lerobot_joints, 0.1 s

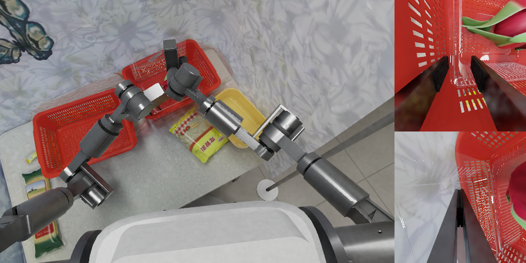R joints 155 -113 -132 -40 -15 59 142, 732 39 149, 87 2 -50, -50 -1 -87, 0. L joints -116 -99 139 -94 -8 103 -77, 536 131 52, 25 -13 -96, 38 -90 22, 36. Camera 67 10 997, 35 -4 -93, -11 -99 0
{"right_j1.pos": 154.5, "right_j2.pos": -113.0, "right_j3.pos": -131.9, "right_j4.pos": -40.2, "right_j5.pos": -15.3, "right_j6.pos": 59.3, "right_j7.pos": 142.3, "right_grip.pos": 0, "left_j1.pos": -116.1, "left_j2.pos": -98.9, "left_j3.pos": 138.8, "left_j4.pos": -94.1, "left_j5.pos": -7.9, "left_j6.pos": 102.6, "left_j7.pos": -76.5, "left_grip.pos": 38}

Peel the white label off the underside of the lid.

{"right_j1.pos": 154.9, "right_j2.pos": -113.3, "right_j3.pos": -131.9, "right_j4.pos": -39.6, "right_j5.pos": -15.4, "right_j6.pos": 59.4, "right_j7.pos": 142.3, "right_grip.pos": 0, "left_j1.pos": -116.7, "left_j2.pos": -98.5, "left_j3.pos": 140.6, "left_j4.pos": -101.1, "left_j5.pos": -7.3, "left_j6.pos": 108.2, "left_j7.pos": -77.0, "left_grip.pos": 38}
